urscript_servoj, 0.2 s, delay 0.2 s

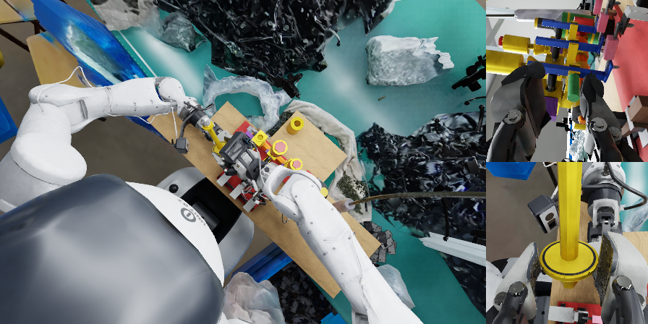R joints 8 -47 -22 -117 -4 -21 10, 270 79 290, -16 91 -38, 97 8 -22, 48. L joints -110 44 137 -83 129 23 65, 293 90 168, -2 -100 2, -14 -2 -99, 27. Camera 241 -31 985, 6 6 -100, 69 -73 0
servoj([0.1433, -0.8190, -0.3850, -2.0384, -0.0635, -0.3725, 0.1729]) # right
rq_move(153) # right
servoj([-1.9166, 0.7690, 2.3987, -1.4560, 2.2543, 0.4038, 1.1282]) # left
rq_move(197) # left

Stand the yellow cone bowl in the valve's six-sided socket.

servoj([-0.0146, -0.5857, -0.3780, -2.1475, -0.0490, -0.4006, 0.0135]) # right
rq_move(243) # right
servoj([-1.9497, 0.6867, 2.3892, -1.5881, 2.0545, 0.0738, 1.1356]) # left
rq_move(196) # left
